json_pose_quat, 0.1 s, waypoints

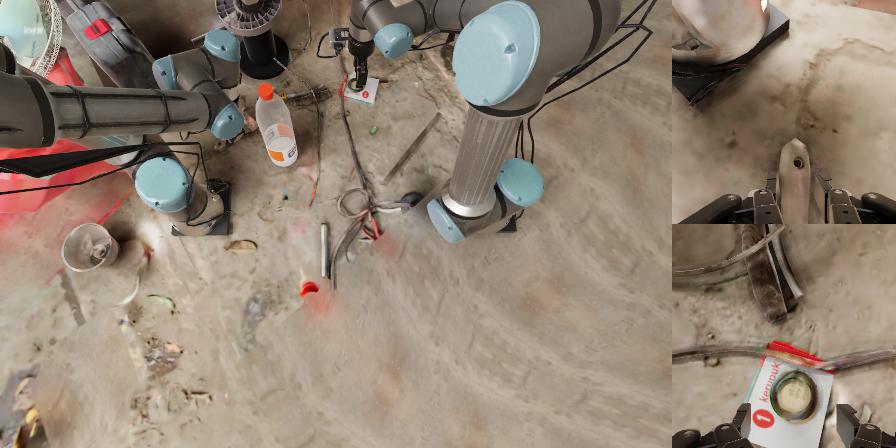R 415 -58 63, 0 0 -100, 100 6 0, 73. L 217 340 38, -24 24 -94, 70 72 0, 35. Camera -304 29 991, 26 -1 -97, -1 -100 1
{"right": {"position": [0.415, -0.058, 0.063], "rotation": [0.003, -0.685, -0.728, 0.000], "gripper": 0.073}, "left": {"position": [0.217, 0.340, 0.038], "rotation": [0.160, -0.371, -0.912, -0.065], "gripper": 0.035}}

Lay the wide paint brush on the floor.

{"right": {"rotation": [0.002, -0.686, -0.728, 0.001]}, "left": {"position": [0.177, 0.371, 0.048], "rotation": [0.172, -0.133, -0.976, -0.024], "gripper": 0.000}}
